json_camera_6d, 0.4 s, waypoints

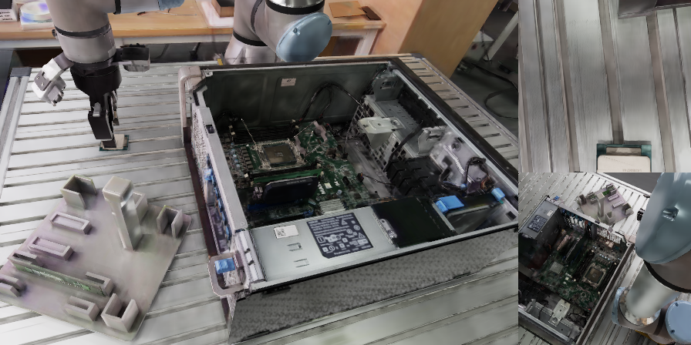R -290 -78 651, -13 67 73, 18 74 -65, 62. Camera 489, 13 -67 -73
{"arm": {"position": [-0.290, -0.078, 0.651], "rotation": [0.974, -0.047, 0.224, 0.184, 0.740, -0.647], "gripper": 0.062}}

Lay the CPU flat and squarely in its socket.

{"arm": {"position": [-0.290, -0.066, 0.664], "rotation": [0.974, -0.048, 0.221, 0.183, 0.740, -0.647], "gripper": 0.062}}
